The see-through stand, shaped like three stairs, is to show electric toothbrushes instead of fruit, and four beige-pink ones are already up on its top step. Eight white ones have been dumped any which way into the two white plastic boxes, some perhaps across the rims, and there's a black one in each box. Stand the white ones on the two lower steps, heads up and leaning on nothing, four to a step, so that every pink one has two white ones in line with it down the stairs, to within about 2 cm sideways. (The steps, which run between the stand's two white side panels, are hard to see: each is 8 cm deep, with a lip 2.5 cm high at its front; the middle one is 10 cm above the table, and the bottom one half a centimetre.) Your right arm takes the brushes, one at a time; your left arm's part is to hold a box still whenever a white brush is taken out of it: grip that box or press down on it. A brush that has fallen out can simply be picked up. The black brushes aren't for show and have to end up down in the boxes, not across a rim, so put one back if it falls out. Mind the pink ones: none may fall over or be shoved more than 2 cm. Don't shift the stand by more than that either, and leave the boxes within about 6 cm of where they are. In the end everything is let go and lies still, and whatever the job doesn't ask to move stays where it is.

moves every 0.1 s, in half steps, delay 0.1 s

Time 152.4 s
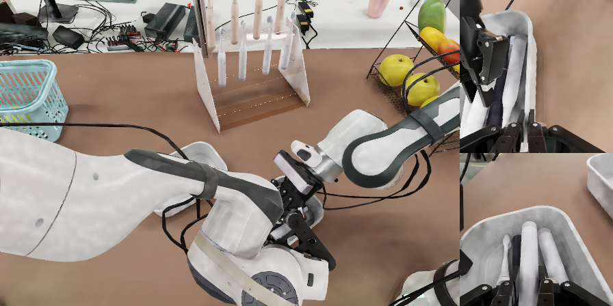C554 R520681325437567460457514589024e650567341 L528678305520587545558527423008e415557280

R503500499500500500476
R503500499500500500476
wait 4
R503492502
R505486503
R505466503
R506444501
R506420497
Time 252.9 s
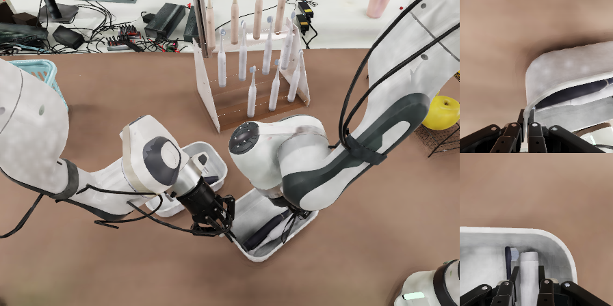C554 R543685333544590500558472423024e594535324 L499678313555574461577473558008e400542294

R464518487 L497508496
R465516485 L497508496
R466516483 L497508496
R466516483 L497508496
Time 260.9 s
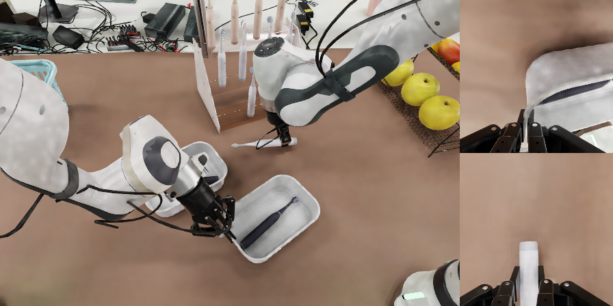C554 R540683393524597503513500401023e597542333 L499678313555574460577473558008e400542294

R498538499500504496514 L498508499
R498538499500506496512 L498508499
R501538498500506496512 L498508499
R501540498499506497506 L498508499
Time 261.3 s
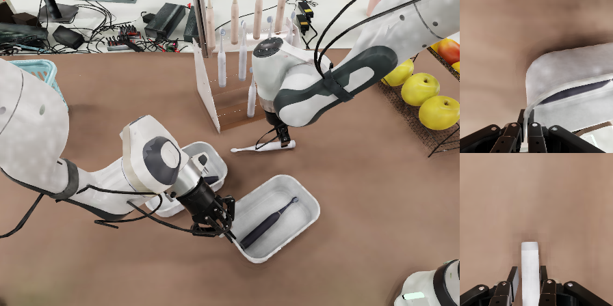C554 R540683394524597504513501401032e596543333 L499678313555574460577473558008e400542294

R499536497 L498508499
R500528500 L498508499
R498514503 L498508499
R500504504 L498508499
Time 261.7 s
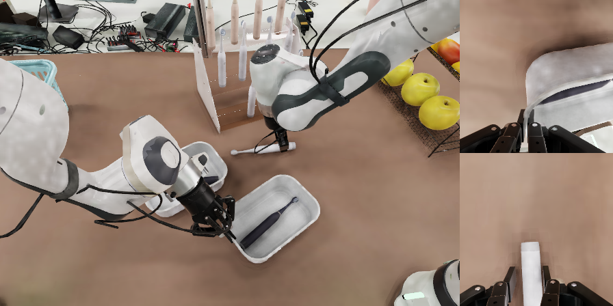C554 R540688393525597502511499401035e595545335 L499678313555574460577473558008e400542294

R500496504 L498508499
R502494501 L498508499
R501494498 L498508499
R502494497 L498508499
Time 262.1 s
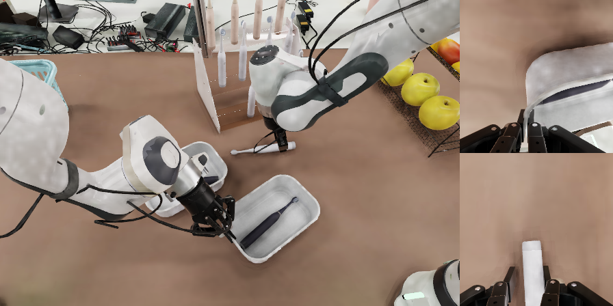C554 R540689394525597503511500401035e595546336 L499678313555574460577473558008e400542294

R502494497 L498508499
R502490497 L498508499
R502484497 L498508499
R497466496 L498508499
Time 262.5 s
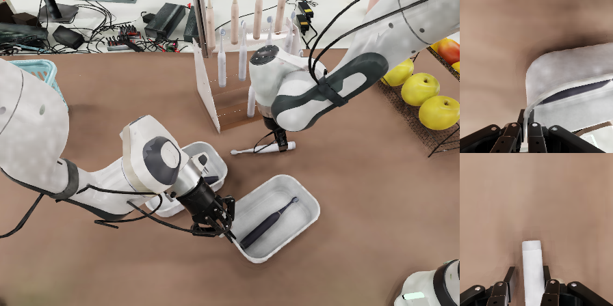C554 R540689394525597503511500401035e595546336 L499678313555574460577473558008e400542294

R494448494 L498508499
R483418490e490456453 L498508499
R477396485e489448441 L498508499
R474380481496498495500 L498508499
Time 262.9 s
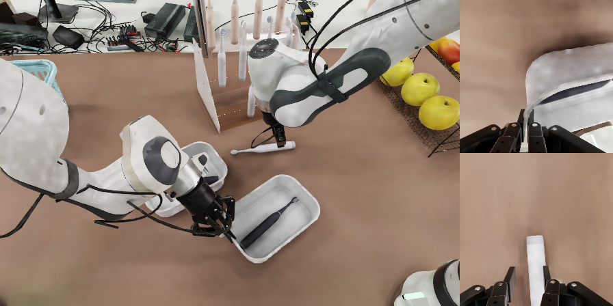C554 R537683395523597505510502401035e594543333 L499678313555574460577473558008e400542294

R474374481495498493500 L498508499
R481396480494496494500 L498508499
R488420480493498496500 L498508499
R499454481490498497500 L498508499
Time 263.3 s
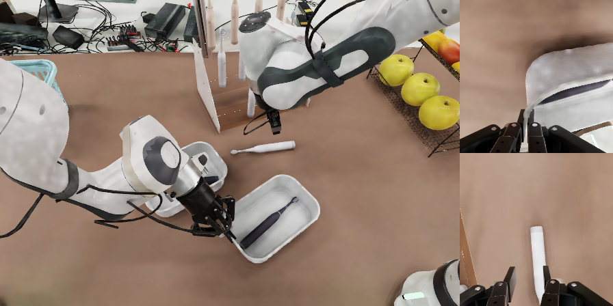C554 R531666395524597506510504401035e593537325 L499678313555574460577473558008e400542294

R505478482490498497500 L498508499
R507492483490498497500 L498508499
R507496483490498497500 L498508499
R507496483490498497500 L498508499
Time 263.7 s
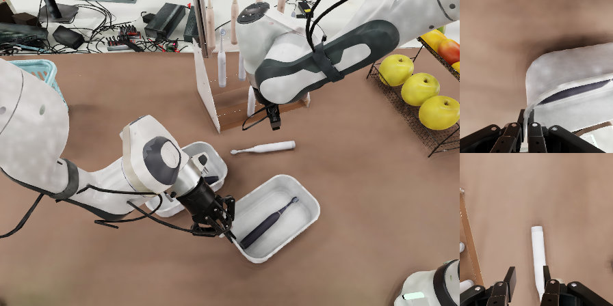C554 R531663395525597507510504401035e593535323 L499678313555574460577473558008e400542294

R507496483490498497500 L498508499
R503496486492498498500 L498508499
R500496491 L498508499
R499496497 L498508499
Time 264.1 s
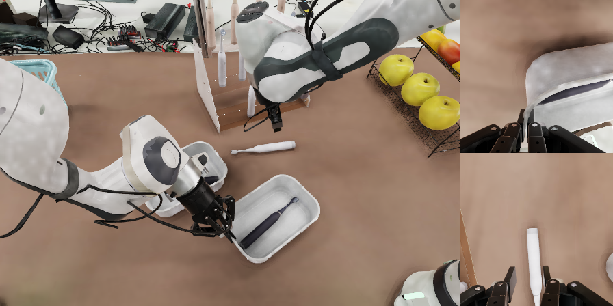C554 R532662393526597504511501401035e593535323 L499678313555574460577473558008e400542294

L498508499
L498508499
L498508499
L498508499
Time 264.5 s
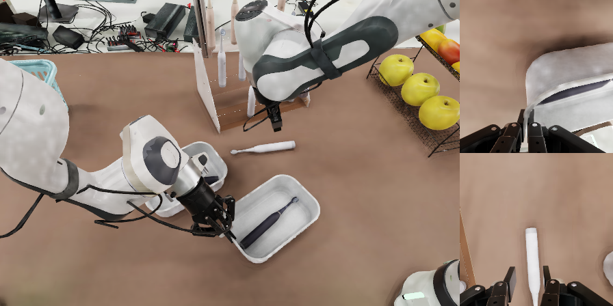C554 R532662392526596503511500401035e593535323 L499678313555574460577473558008e400542294

L498508499
L498508499
L498508499
L498508499
L498508499
R497510498500500496500 L498508499
R490518497500498491500 L498508499
R479538497503498479495 L498508499
R465556501507496467495 L498508499
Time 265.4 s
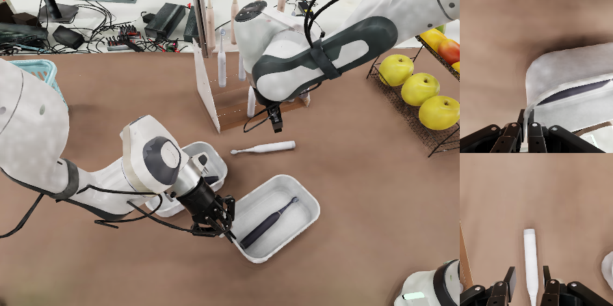C554 R532663391528596502512498401035e592536324 L499678313555574460577473558008e400542294

R452574503510496457500 L498508499
R444586506513496452500 L498508499
R455590511513498457500e373612535 L498508499
R466588520512500461500e383608522 L498508499
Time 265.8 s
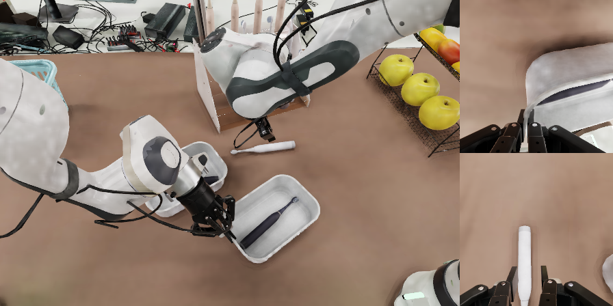C554 R527671388546589504516497401030e582545330 L499678313555574460577473558008e400542294

R492578527513500473500 L498508499
R511566534511502484500 L498508499
R524556534510502490500 L498508499
R532548534510502494500 L498508499
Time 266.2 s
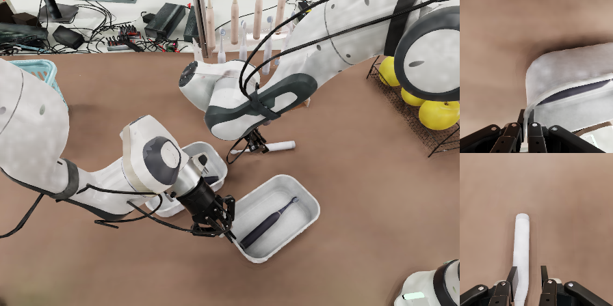C554 R526683388557582506516496401030e570556332 L499678313555574460577473558008e400542294

R527540529511500497500e481512494 L498508499
R521540521510500499500e480508491 L498508499
R511536513509498500500 L498508499
R504526505506498501500 L498508499
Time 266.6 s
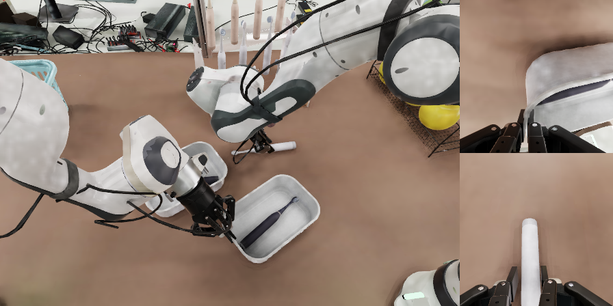C554 R531687391559581506514497401030e569559334 L499678313555574460577473558008e400542294

R501520503506498501500 L498508499
R503516504506498501500 L498508499
R501514503506498501500e483494481 L498508499
R501514503505498503500e483492481 L498508499
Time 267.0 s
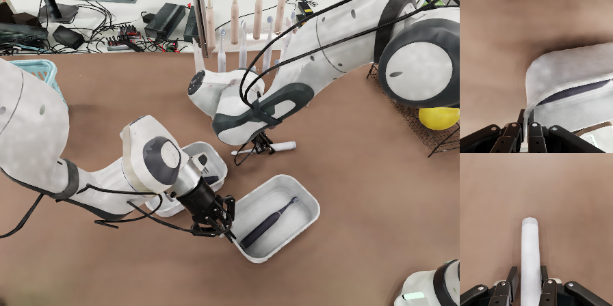C554 R531689392559580506514497401030e569560333 L499678313555574460577473558008e400542294

R499512502505498503500 L498508499
R497510501505496503500 L498508499
R497510501505496503500 L498508499
R497510501505496503500 L498508499
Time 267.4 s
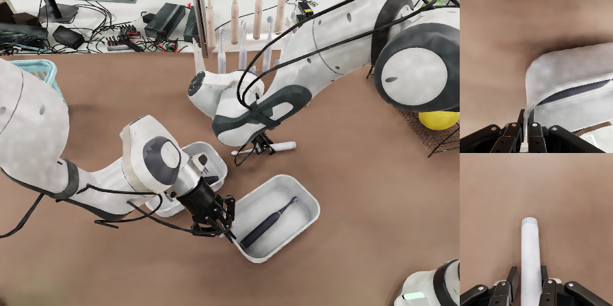C554 R531690392560580507514498401030e567560332 L499678313555574460577473558008e400542294

R497510501503496504469 L498508499
R500510500503498504469 L498508499
R500510500503498504472 L498508499
R501510498503498504476 L498508499
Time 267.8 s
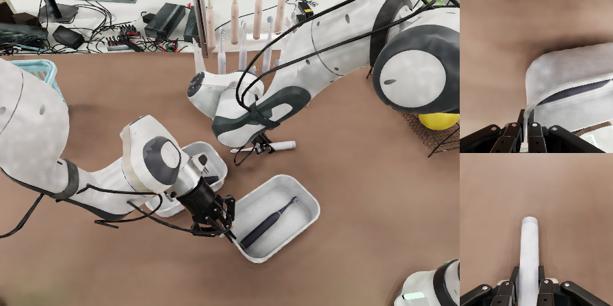C554 R531690392559580508514499401024e567560332 L499678313555574460577473558008e400542294

R501510498503498504476 L498508499
R501510498501498503476 L498508499
R501510498 L498508499
R501510498 L498508499
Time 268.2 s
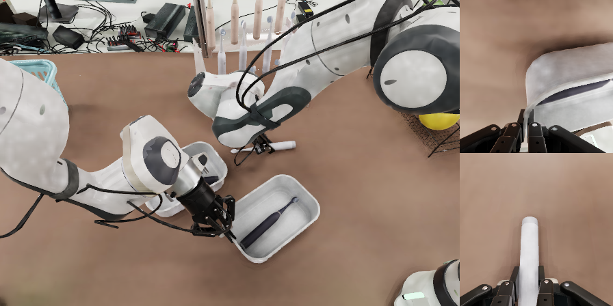C554 R531690392559580508515499401024e567559331 L499678313555574460577473558008e400542294

R501510498 L498508499
R501510498 L498508499
R499502497 L498508499
R497494498 L498508499
R497474498 L498508499
R497452498 L498508499
R498424499e505448462 L498508499
R501400498e510438453 L498508499
R506402497 L498508499
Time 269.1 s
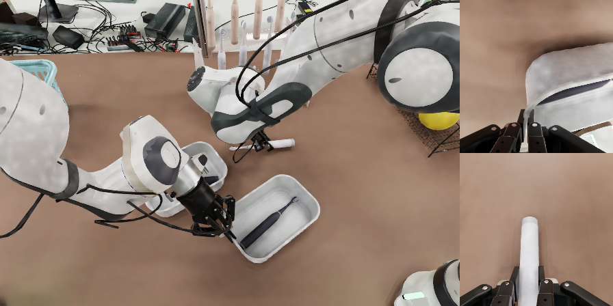C554 R530686393558581507515499401024e567557330 L499678313555574460577473558008e400542294

R511414492 L498508499
R515442490 L498508499
R518466489 L498508499
R518480492501500494490 L498508499
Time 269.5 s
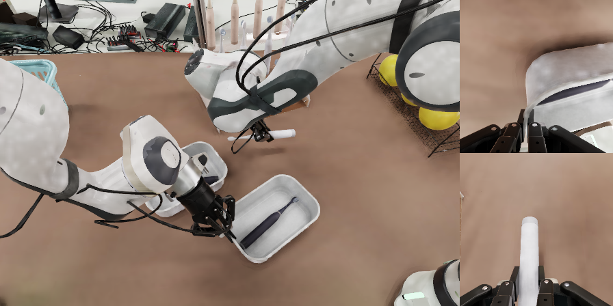C554 R529676393556582509515500401024e568551326 L499678313555574460577473558008e400542294

R517486491501500494490 L498508499
R515484494 L498508499
R512484495 L498508499
R509482496 L498508499
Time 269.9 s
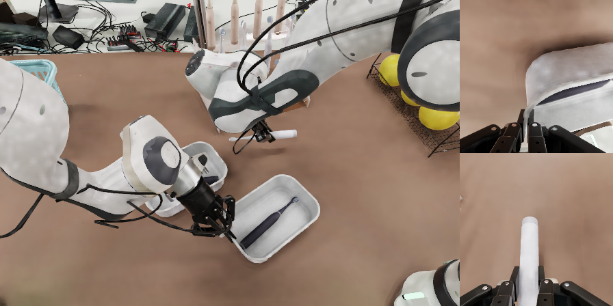C554 R530675392557582508515499401024e569551326 L499678313555574460577473558008e400542294

R506486497 L498508499
R504490497 L498508499
R503496499 L498508499
L498508499
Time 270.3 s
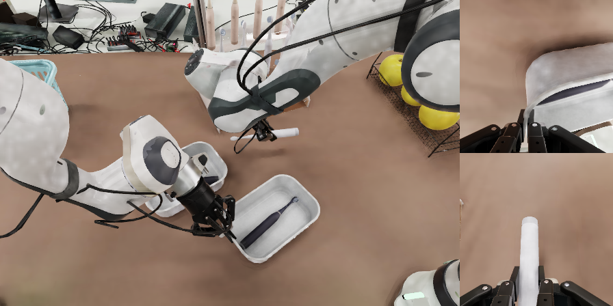C554 R531673392558581509515500401024e569550325 L499678313555574460577473558008e400542294

L498508499
R499504502 L498508499
R499504502 L498508499
R498502503 L498508499
R498502503 L498508499
R498502503 L498508499
R498502503 L498508499
R498502503 L498508499
R496502503 L498508499
R496502503 L498508499
R498502503 L498508499
R498502503 L498508499
R496502503 L498508499
R496502503 L498508499
R496500503497494501490 L498508499
R496498503496490500490 L498508499
R495490504490476501490 L498508499
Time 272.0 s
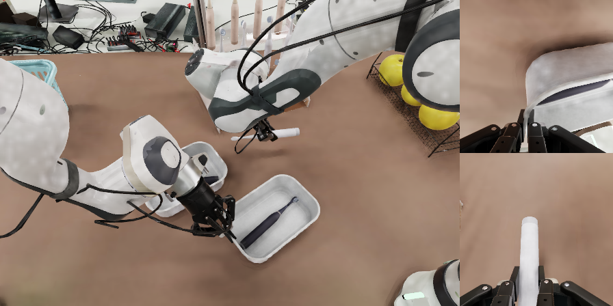C554 R531673392559581509516500401024e569549324 L499678313555574460577473558008e400542294

R494484506484462500490 L498508499
R492478507479452500490 L498508499501498503532
R493474505477448501490 L498508499501498503532
R496472503477446501490 L498506499501498503530
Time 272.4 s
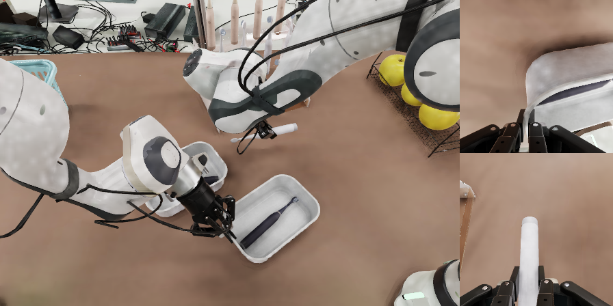C554 R530672393558580513531493405024e569549324 L499678313555574460577474558014e400542294

R499472502477444501490 L502498501501498503520
R499472502475442500490 L503484499500498500511
R500474500476442498490 L501474498
R499474502477442496490 L494460494
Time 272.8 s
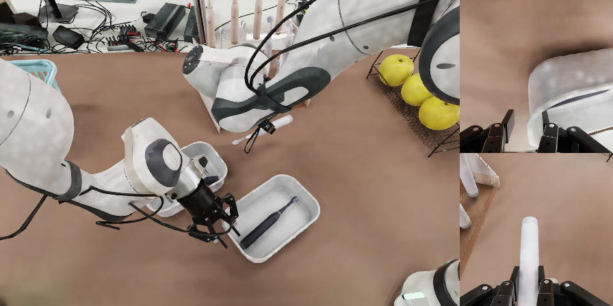C554 R528668395555581518554482418024e571546323 L499680313554574460577474558039e401543294

R497476501477442496490 L487446490
R497476501477442496490 L470426488
R497476501478442495490 L449412485
R497478501481444494490 L422406484
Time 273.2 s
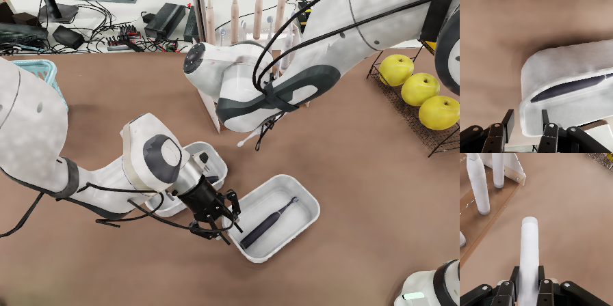C554 R526665396552582524573472437024e573543322 L500675314556573461576473559039e399540293

R497480501482448495490 L405406486
R498484499484456496490 L404420488
R500484500487458495490 L398426486
R499484502487458495490 L392428484497504505500
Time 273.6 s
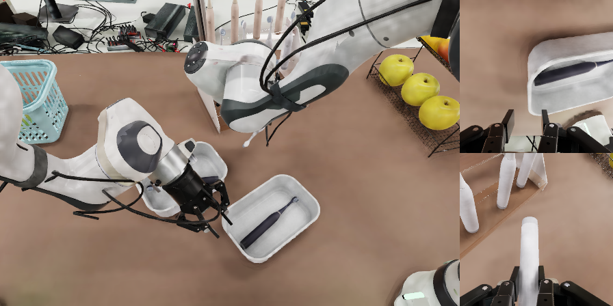C554 R525663397549582529584465458024e575542321 L493664314557573462576472559039e389532291

R499484502487460495490 L392432484497504505500
R496482503486456492490 L392428481495504504500
R495482504484450491490e515478481 L392428481495504504500
R493482505484444489490 L404438479495504502500
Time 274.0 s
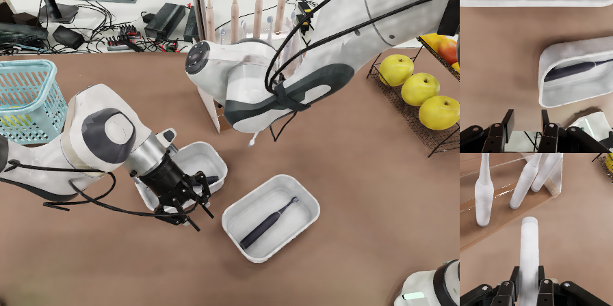C554 R523662399547582532588459477024e576540320 L482657315556575463576472559039e379526288

R493480505484442489490 L419446478495504502500
R493480508484442487490 L438462475495504502500
R495480509485442485490 L455476475494504503500
R495480509485442485490 L464484475494504503500
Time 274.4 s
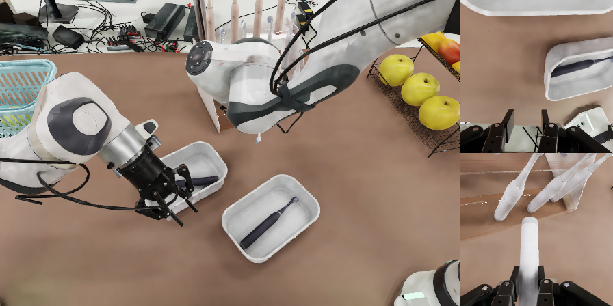C554 R521660400543582537588453504024e577539319 L475651316556574464576471559039e370522286

R493482508486442483490 L469488478494504503500
R493482508486442483490 L471490482494504503500
R492484507486442483490 L471488482494504503500
R492484507486442483490 L476488486
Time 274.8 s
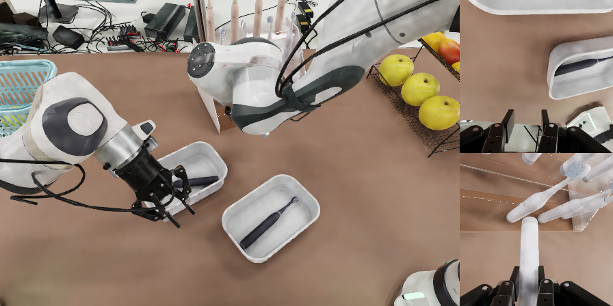C554 R519658402539581543579446530024e578538318 L473651314555575462577473558039e369522285

R492484507487442482490 L483488490
R492484507488444480490 L492492493
R489486508488444480490 L497498496
R487486507488444480490
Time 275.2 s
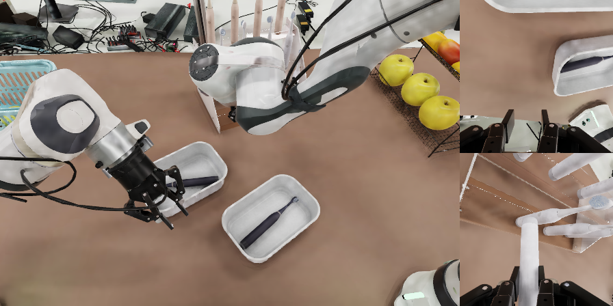C554 R517657404535580548562442552024e578538318 L470649313554574461577474558039e366521284

R487488507489442478490 L504504500
R489488508491442479490 L504504500
R489488508491444479490 L504504500
R489488508492444477490 L504504500
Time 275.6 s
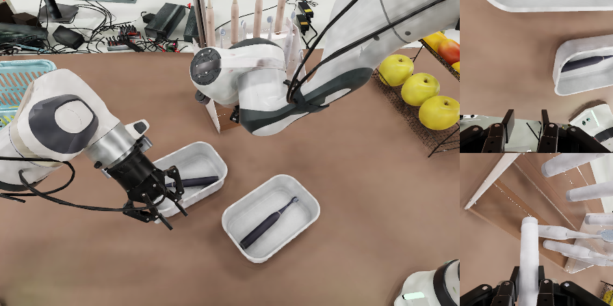C554 R514656407531579553539439569024e579538318 L470649313554574460577474558039e365521284

R489488508493444476490 L505504503
R489488508493444476490 L505504503
R487490507493444476490 L504504505
R489490508494446474490 L504504505
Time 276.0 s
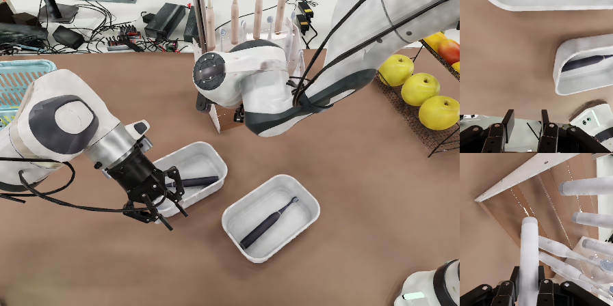C554 R512655409526577558512438577024e579538319 L470649312554574460577474558039e365521284

R489492508494446474490 L504504505
R487492507495446472490 L504502505
R484494507495446472490 L505502503
R484496507495446472490 L505500503
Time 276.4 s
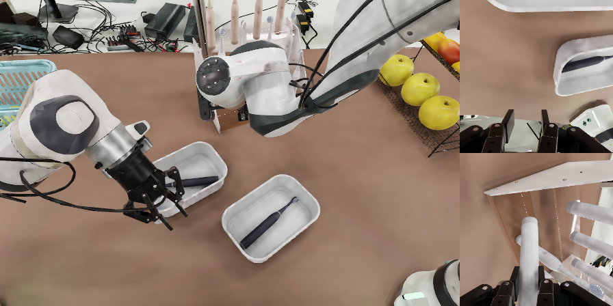C554 R510655411522575563483440578024e580538319 L470649312554574460577475558039e366521284

R484498507495448472490
R486502508496448470490
R483504509496448470490
R483508509496448470490
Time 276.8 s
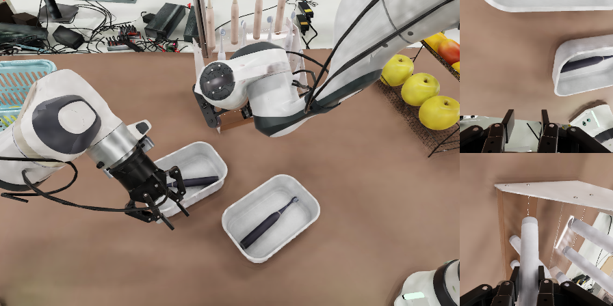C554 R508654413518572567456445571024e580538319 L471649313554574460577474558039e366521284

R482510511497448469490
R482510511499450469490e496504503
R482510511499450469490e496504503
R482510511500450468490
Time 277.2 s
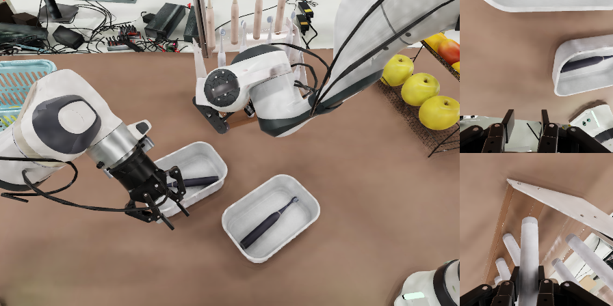C554 R506654415513570570432455557024e580538320 L471649313554574460577474558039e366521284

R482510511501450466490
R481510510503450465490
R481512510503452465490
R481512510503452465490
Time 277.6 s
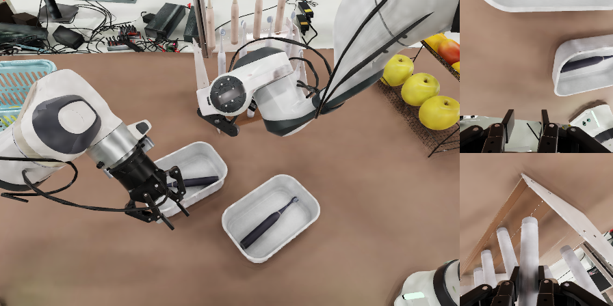C554 R504655417508567574414468539024e579539321 L471649313554574460577474558039e366521284

R479512509503452465490
R480514512504452463490
R479514513504454463490
R476520519504458468490
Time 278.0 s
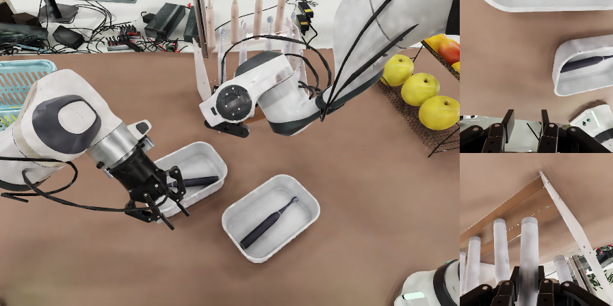C554 R503657419503564577403484517024e579540322 L471649313554574460577474558039e366521284

R470526525504464472490
R468534528502474480490
R468540528500482488490
R468538524498488495490
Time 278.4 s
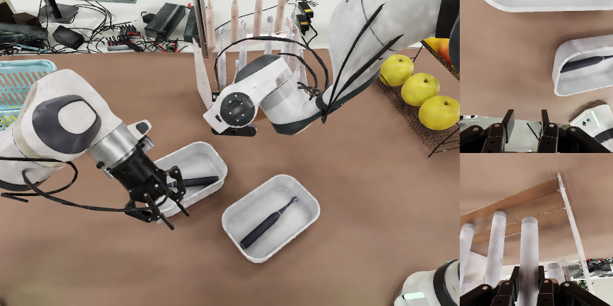C554 R501659422501561579400498502024e577542324 L471649313554574460577474558039e366521284

R471536518499490497490
R476532514500492500490
R479528509500494500490
R480526507
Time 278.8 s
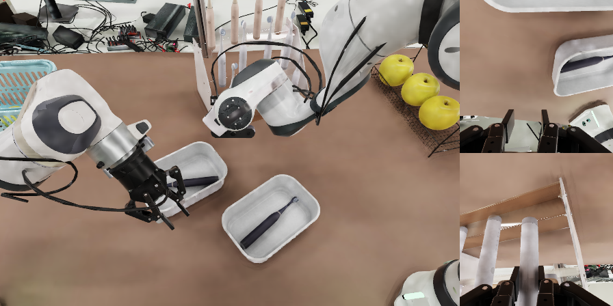C554 R500664424500561579400501500024e575546327 L471649313554574461577474558039e366521284

R481520505
R484518505
R485518506
R486514504
